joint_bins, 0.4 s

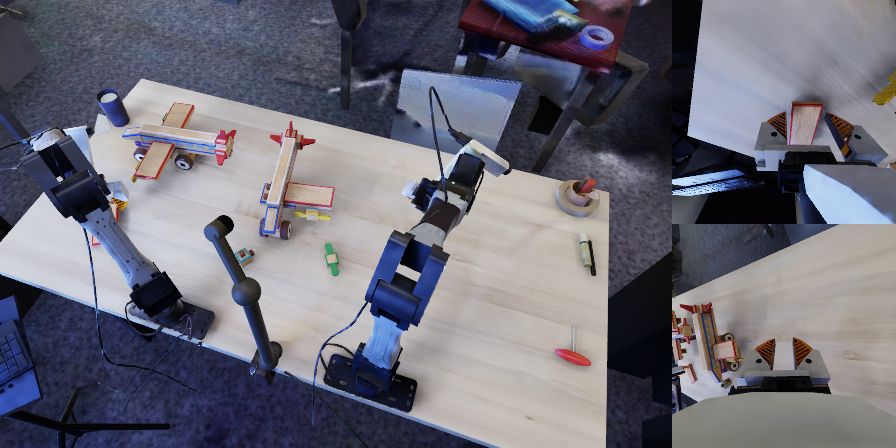R joints -11 96 74 -38 -28 5, 422 -239 135, 51 36 -78, -1 -90 -43, 35. L joints 59 116 85 -59 0 28, 196 571 33, 1 1 -100, 51 -86 0, 82. Camera -246 -248 1037, 51 17 -85, 32 -95 0

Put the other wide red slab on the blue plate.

128 128 128 128 128 128 94 128 129 123 134 127 128 222
